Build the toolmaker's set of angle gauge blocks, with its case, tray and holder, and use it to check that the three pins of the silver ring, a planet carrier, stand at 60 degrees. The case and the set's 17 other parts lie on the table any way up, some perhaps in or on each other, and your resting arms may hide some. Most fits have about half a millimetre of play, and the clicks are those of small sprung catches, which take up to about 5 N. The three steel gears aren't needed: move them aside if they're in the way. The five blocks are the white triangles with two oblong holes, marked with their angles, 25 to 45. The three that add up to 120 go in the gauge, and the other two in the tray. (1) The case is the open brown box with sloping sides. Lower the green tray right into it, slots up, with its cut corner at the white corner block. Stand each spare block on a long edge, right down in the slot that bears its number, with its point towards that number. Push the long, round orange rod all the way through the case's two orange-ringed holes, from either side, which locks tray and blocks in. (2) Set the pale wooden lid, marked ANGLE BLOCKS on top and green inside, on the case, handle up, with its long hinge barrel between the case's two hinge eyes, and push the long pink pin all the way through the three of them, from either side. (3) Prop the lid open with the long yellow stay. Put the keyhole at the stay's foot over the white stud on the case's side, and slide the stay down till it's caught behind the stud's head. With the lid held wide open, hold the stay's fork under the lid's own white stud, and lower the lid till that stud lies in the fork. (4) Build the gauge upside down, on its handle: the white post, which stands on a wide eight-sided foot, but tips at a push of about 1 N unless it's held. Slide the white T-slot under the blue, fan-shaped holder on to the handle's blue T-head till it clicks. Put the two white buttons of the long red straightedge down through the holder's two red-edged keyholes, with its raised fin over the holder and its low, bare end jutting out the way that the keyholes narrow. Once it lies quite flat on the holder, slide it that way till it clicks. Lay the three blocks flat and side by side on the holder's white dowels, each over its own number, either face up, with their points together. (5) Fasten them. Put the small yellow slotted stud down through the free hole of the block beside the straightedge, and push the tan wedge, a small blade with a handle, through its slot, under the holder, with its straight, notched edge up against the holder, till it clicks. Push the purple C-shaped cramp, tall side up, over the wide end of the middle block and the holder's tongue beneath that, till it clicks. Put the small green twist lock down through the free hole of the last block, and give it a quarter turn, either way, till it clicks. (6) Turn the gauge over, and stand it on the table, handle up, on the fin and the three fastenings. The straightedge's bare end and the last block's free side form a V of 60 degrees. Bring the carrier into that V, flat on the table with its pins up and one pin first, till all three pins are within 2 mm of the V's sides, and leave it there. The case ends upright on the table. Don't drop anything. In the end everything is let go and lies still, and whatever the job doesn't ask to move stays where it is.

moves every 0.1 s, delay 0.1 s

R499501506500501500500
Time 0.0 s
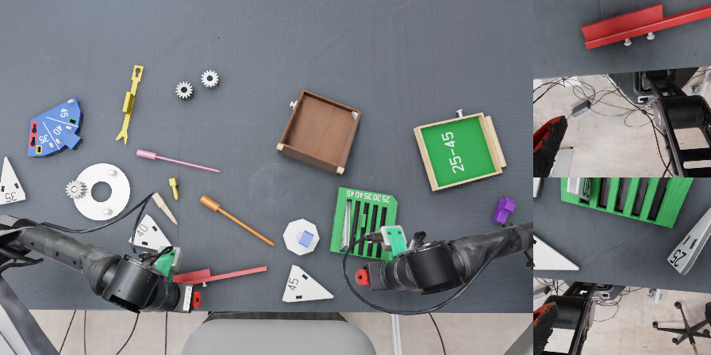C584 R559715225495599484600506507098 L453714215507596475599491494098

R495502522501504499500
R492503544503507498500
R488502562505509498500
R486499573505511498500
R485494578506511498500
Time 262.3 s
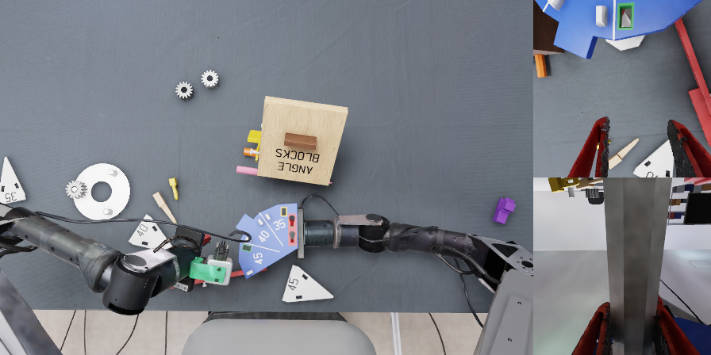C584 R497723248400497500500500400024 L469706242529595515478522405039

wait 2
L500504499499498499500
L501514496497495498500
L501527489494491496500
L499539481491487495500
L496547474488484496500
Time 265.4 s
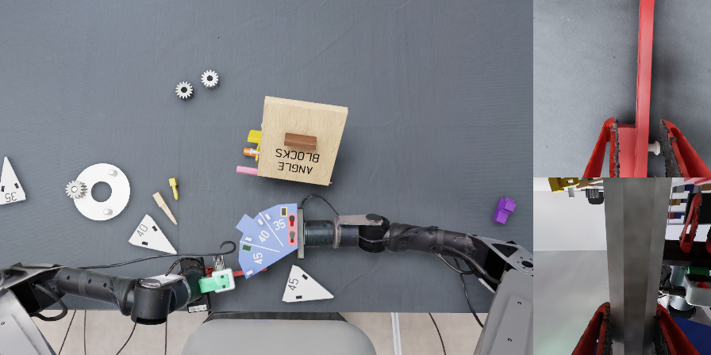C584 R497723248400497500500500400024 L468743223532595506519499402028

L504503498
L504503499
L504503499
L504503499
L504502499
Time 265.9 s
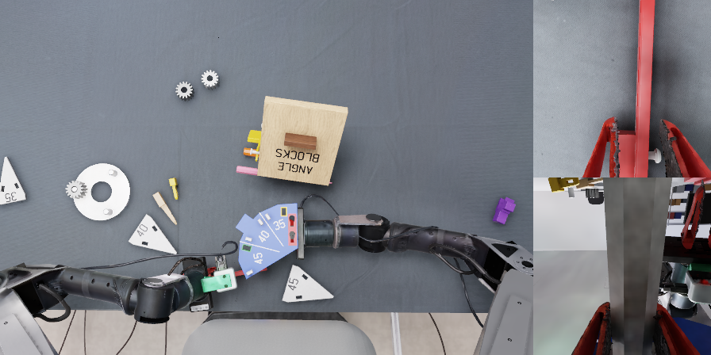C584 R497723248400497500500500400024 L468744223532595505519499402028

L503501499
L503501499
L503502499
L503502499
L504502499
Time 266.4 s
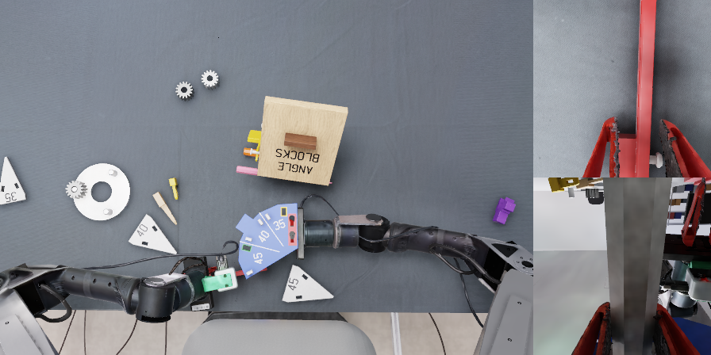C584 R497723248400497500500500400024 L469745224532595505519499402028

L504502499
L504502499
L504502498
L504502499
L503501498
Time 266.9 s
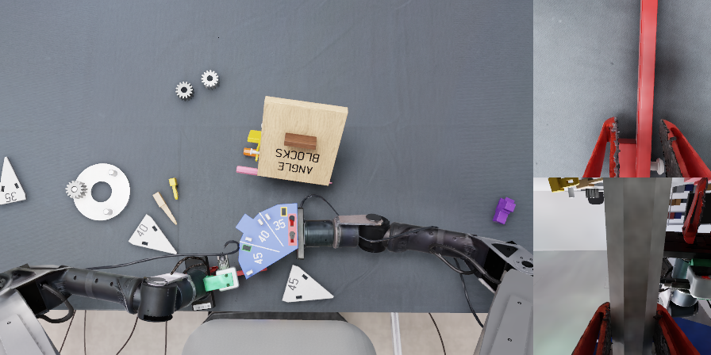C584 R497723248400497500500500400024 L469746224532595505519499402028

L503500499
L502500499
L502500499
L502500499
hold
hold
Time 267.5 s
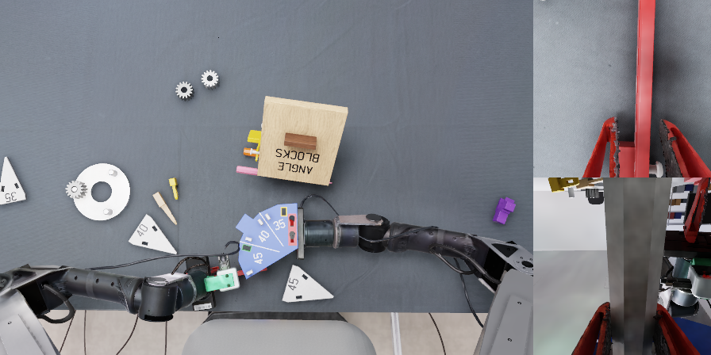C584 R497723248400497500500500400024 L470746223533594505518499402028

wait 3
L501502500
L501503500
L502504499
L502504499
L502504499
L502504499
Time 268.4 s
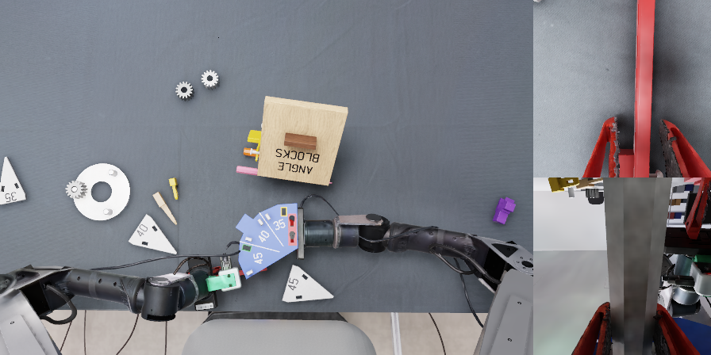C584 R497723248400497500500500400024 L471748223533594505518499402028

L502502499500500500472
L501500499500500500472
L500500500500500500487
L500500500500500500491
L499500500500500500491
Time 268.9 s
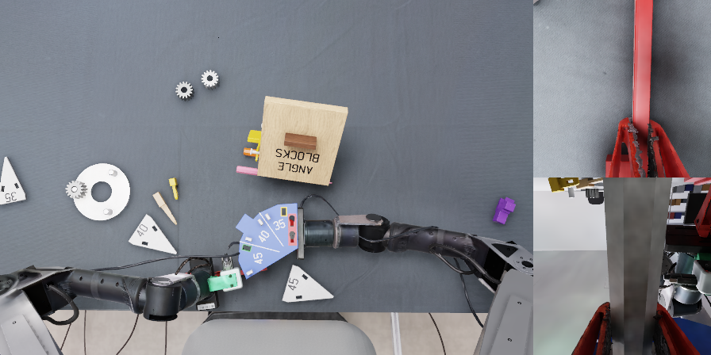C584 R497723248400497500500500400024 L471749223533594505518499402010

L499500500500500500491
L500497500
L500493500
L500488500
L500484499
L501483501
L501483502
L501483502
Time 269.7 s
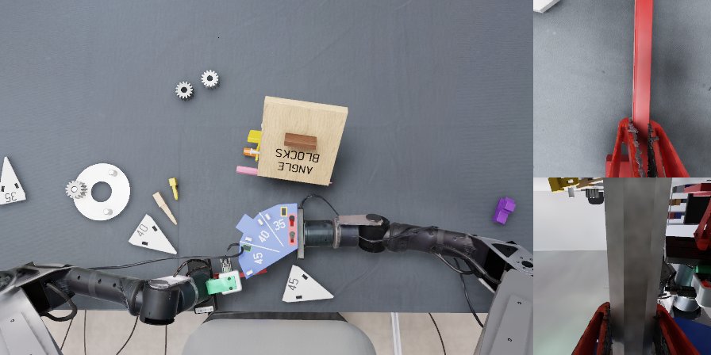C584 R497723248400497500500500400024 L471743222533594505518498402010

L501483502
L501489501
L501495501
L501498500
L501498500
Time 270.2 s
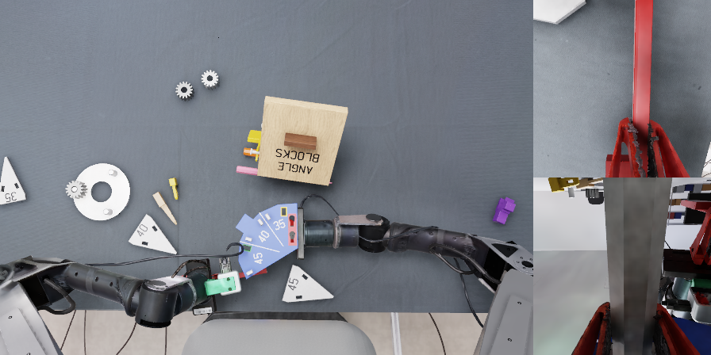C584 R497723248400497500500500400024 L471739223533594505518499402010

hold
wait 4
R500500500500500500525
R500500500500500500525
R499498499499500501521
R494490494499498504500
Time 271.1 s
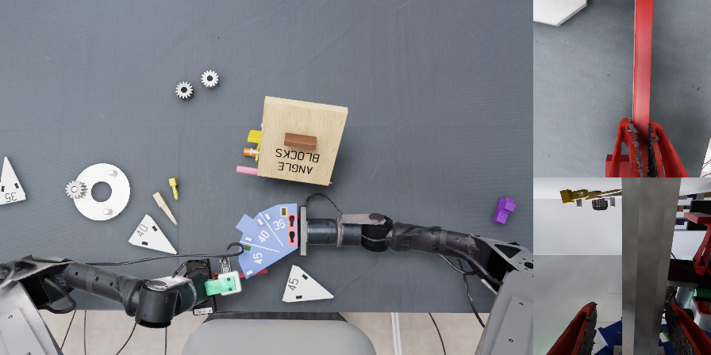C584 R499726250400501502498501400047 L471739223533594505518499402010

R494491495500498503500
R495493497
R496495498
R502495498
R508496498499499501500
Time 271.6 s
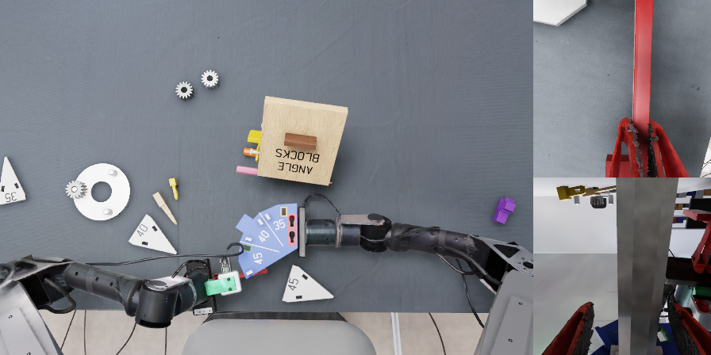C584 R498724249400499501499501400048 L471739223533594505518499402010

R512498499
R515501501
R515501501
R513501501
R512501501
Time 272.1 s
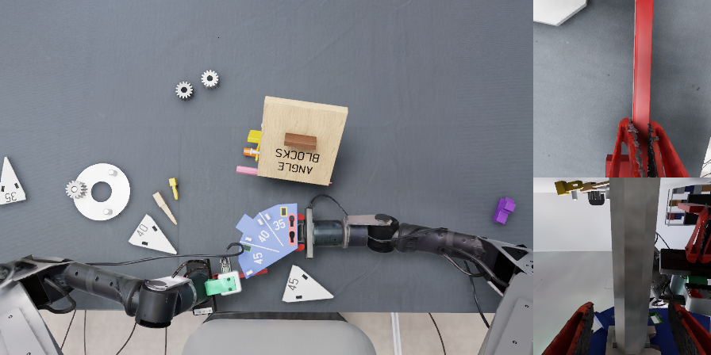C584 R503724249400498500500500400048 L471739223533594505518499402010

R511501501
R511501501
R510501501
R507501501
R507501501
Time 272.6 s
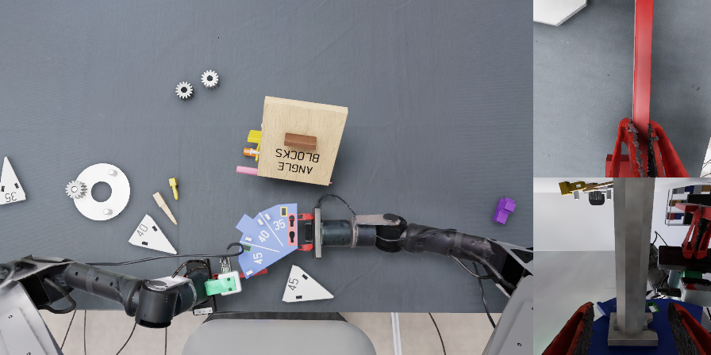C584 R506724249400498501499500400048 L471739223533594505518499402010

R507501501
R507502501
R507502501
R506502501
R506502501
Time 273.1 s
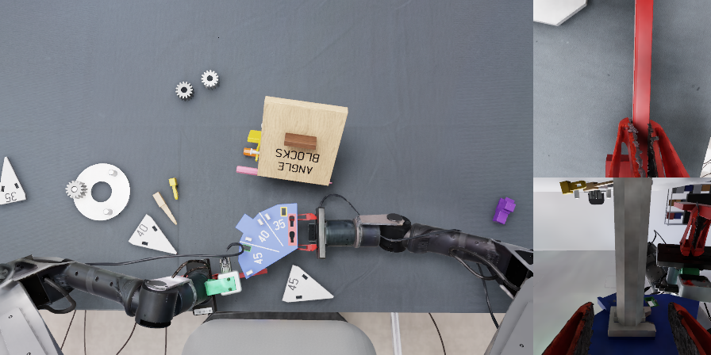C584 R508723249400497500500500400048 L471739223533594505518499402010

R505502501
R505502500
R505502501
R506502501
R505502501
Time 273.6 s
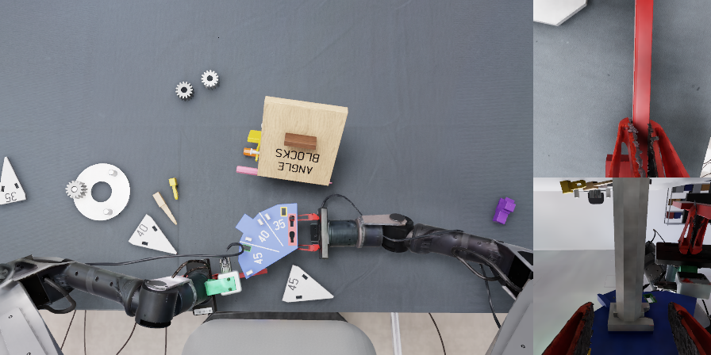C584 R510723248400497500500500400048 L471739223533594505518499402010

R505503501
R505503501
R506503501
R506503502
R505503502
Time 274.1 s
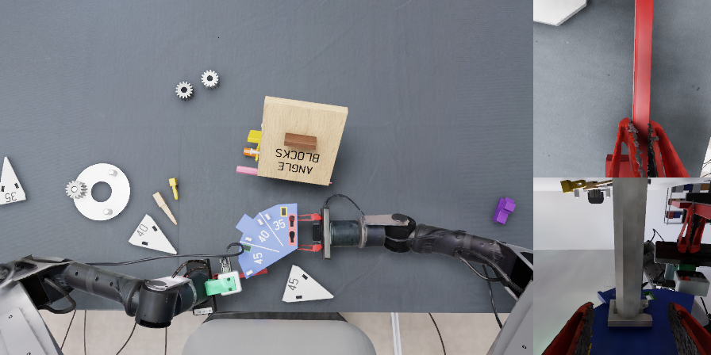C584 R511723248400497500500500400048 L471739223533594505518499402010

R505503502
R505502501
R504503501
R503503501
R502502501
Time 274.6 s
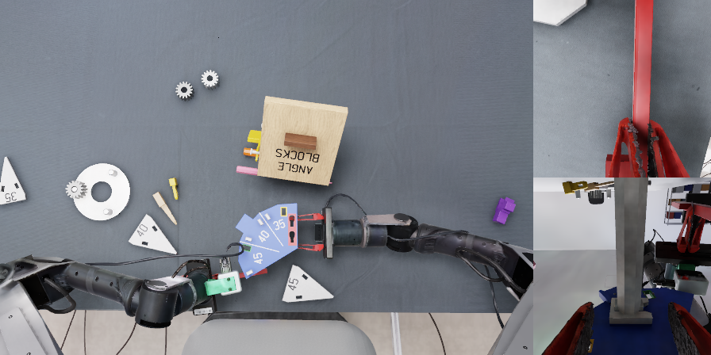C584 R512724249400497500500500400048 L471739223533594505518499402010

R502502501
R502502501
R502502501
R502501501
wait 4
L489505518505500501491
L462513557515499505491
L430515590524498512491
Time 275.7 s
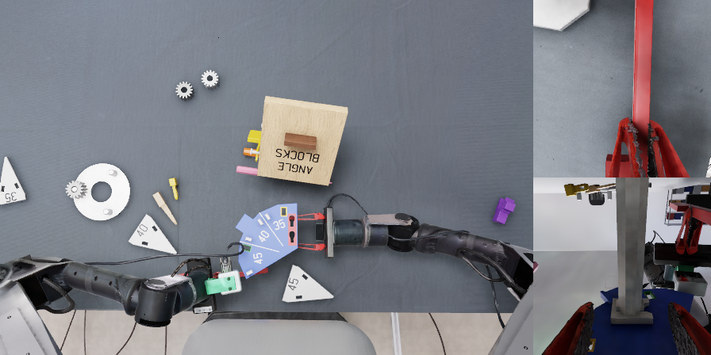C584 R512724249400498500500500400048 L470740230535593511515506401010

L424509581521496514491
L454502541510496508491
L484500512503498502491
L498500502
L498500501
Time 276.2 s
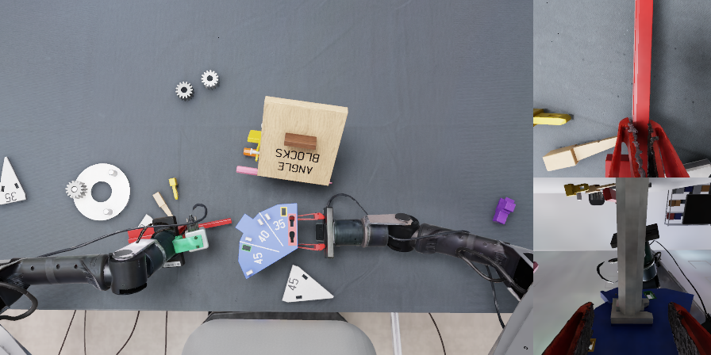C584 R512724249400498500500500400048 L451743251523593530517526405010

L498500501
L498501501
L498501501
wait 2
L506492509503504500491
L524471530511513498491
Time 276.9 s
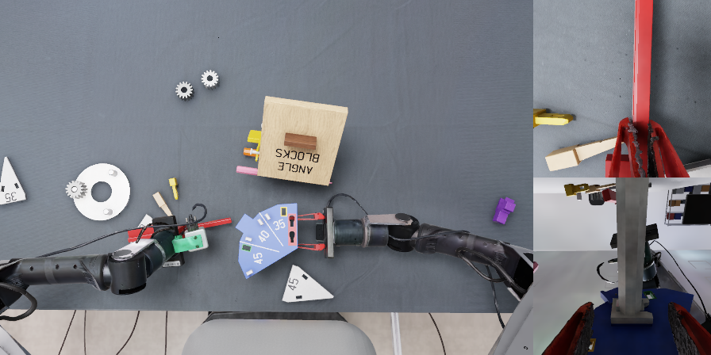C584 R512724249400498500500500400048 L450742251523592531515528405010

L545442553521524496491
L563416564528533496491
L565405558531534499491
L557411543529529500491
L540437523519520500491
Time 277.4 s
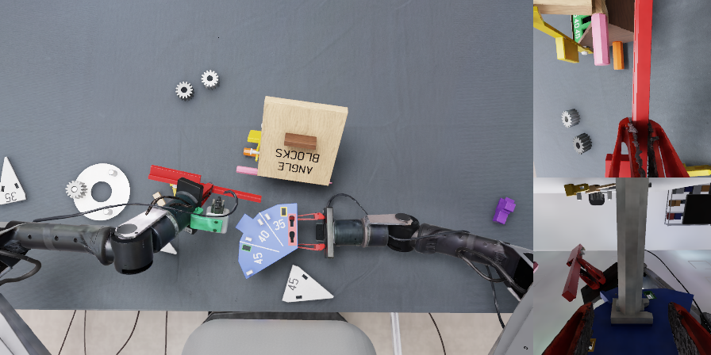C584 R512724249400498500500500400048 L474708276544574550473564428010

L519470509508509500491
L507490502503502500491
L503498499
L503500498
L502500499
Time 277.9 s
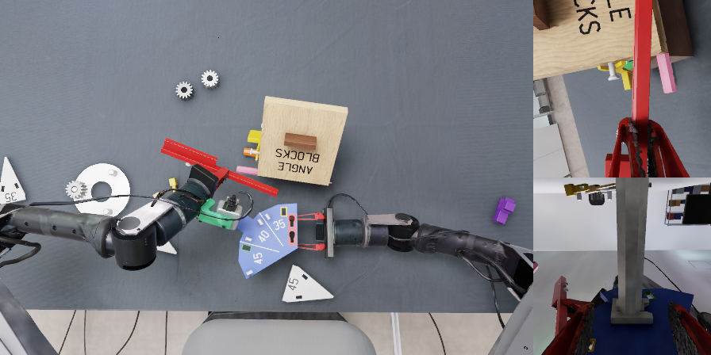C584 R512724249400498500500500400048 L478700279548570552468570436010

L502500499
L502499499
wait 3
L502500498500502501491
L508498492502508503491
L516495483504515504491
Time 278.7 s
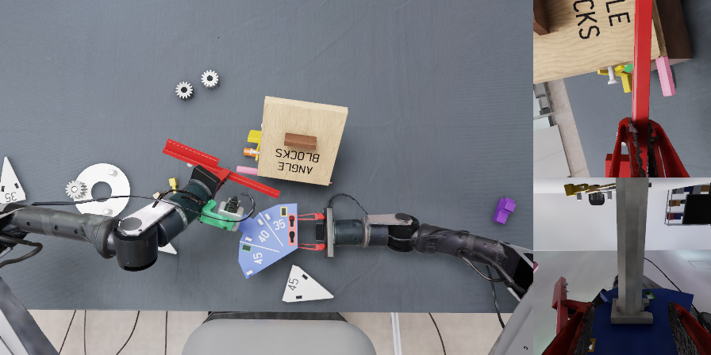C584 R512724249400498500500500400048 L480700277549571551463570438010

L523493474506521505491
L528490468508526506491
L530488463509529507491
L528487461510530507491
L525488461511530506491
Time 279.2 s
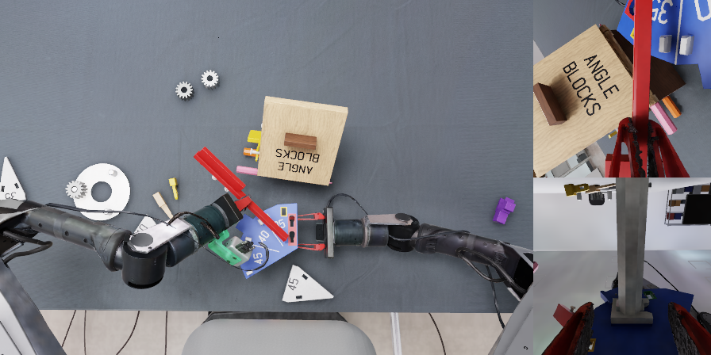C584 R512724249400498500500500400048 L492697261560572536433569473010

L522489463511528504491
L517491467509524503491
L512493474507518502491
L507495484504511501491
L504498493501505501491
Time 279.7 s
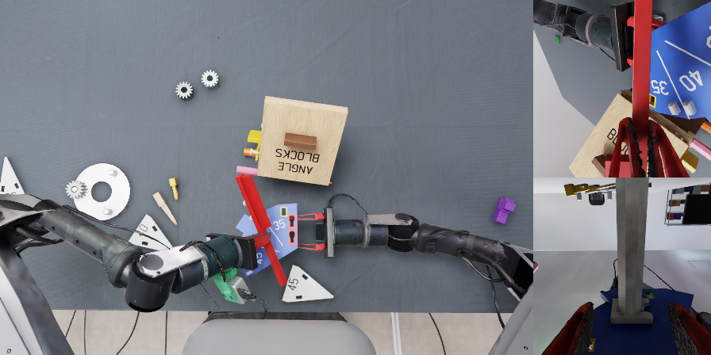C584 R512724249400498500500500400048 L498693247566571524426567508010

L501499499
hold
hold
hold
R505496500498501499500
R518485500494502499500
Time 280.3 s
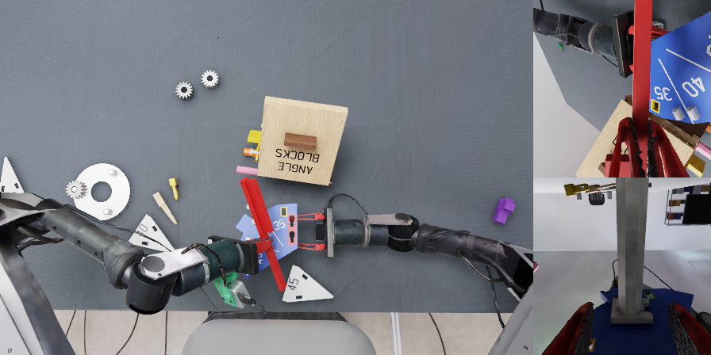C584 R513724249400498501499499400048 L499693246567571522426566511010

R535470499488504500500
R549458498484505499500
R555450496482506499500
R554446493483507499500
R546449490484507499500
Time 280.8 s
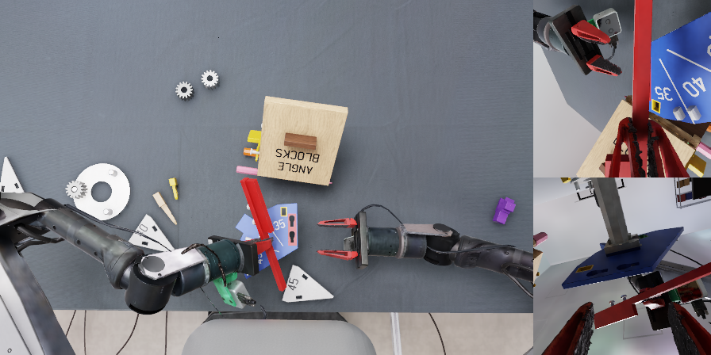C584 R531703245400497508494469405048 L499693246567571522426566511010

R536458490488506499500
R523472494493504499500
R512487498497503499500
R504495500
hold
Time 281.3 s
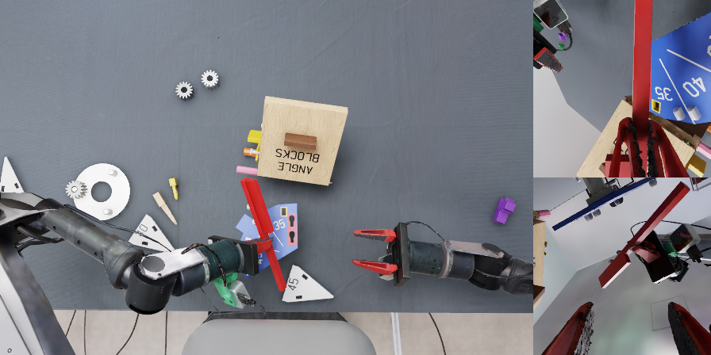C584 R541692243401499514488457411048 L499693246567571522426566511010

R499499499
R498499499
hold
R498499502
R496499509499501500500
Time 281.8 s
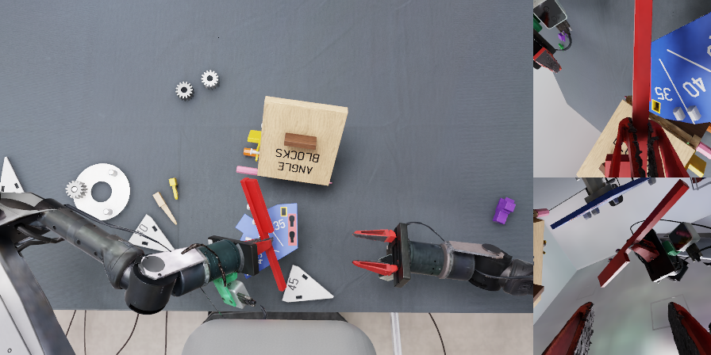C584 R541691242401499514488457410048 L499693246567571522426566511010

R493498519497503499500
R488497528495505498500
R484494534494505498500
R479492538493505498500
R475490540492505498500
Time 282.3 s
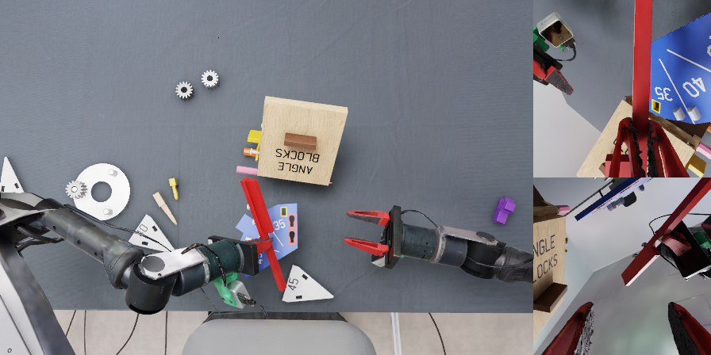C584 R536691256403505523478448418048 L499693246567571522426566511010

R471488539490503497500
R468487536489502495500
R466485533489501493500
R464483526488499492500
R464482518488496490500
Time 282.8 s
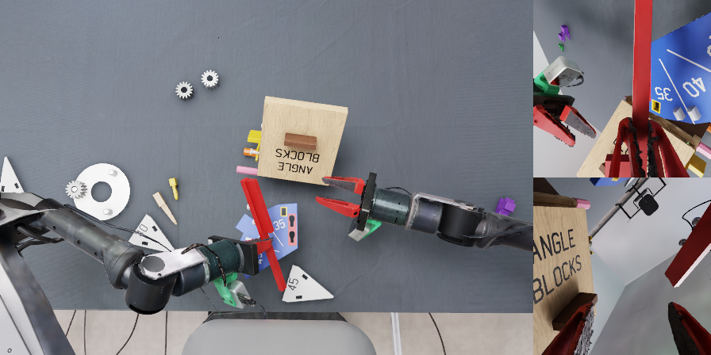C584 R523688272406522525467432435048 L499693246567571522426566511010

R464482509488494488500
R466481501489493487500
R469481493490491485500
R474483486491490484500
R480483482492490483500
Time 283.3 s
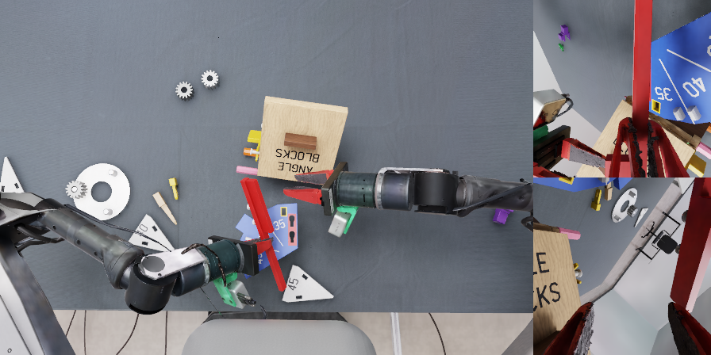C584 R510683270413550506455427448048 L499693246567571522426566511010

R486484479493490482500
R491485478494490482500
R495486479496491484500
R498487481497492486500
R500490484498493488500
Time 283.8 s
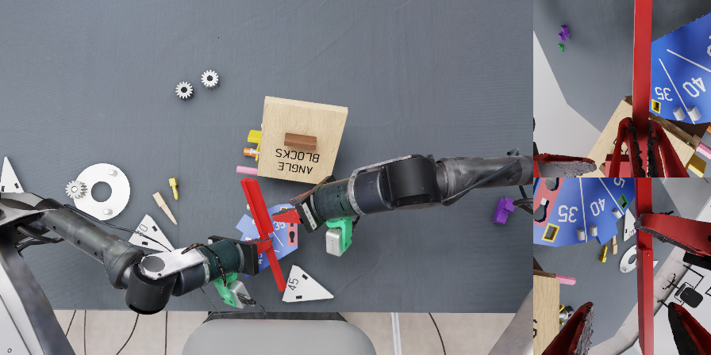C584 R507678258432572485443436449048 L499693246567571522426566511010

R501492489499495491500
R500495495500498494500
R499497500
hold
hold
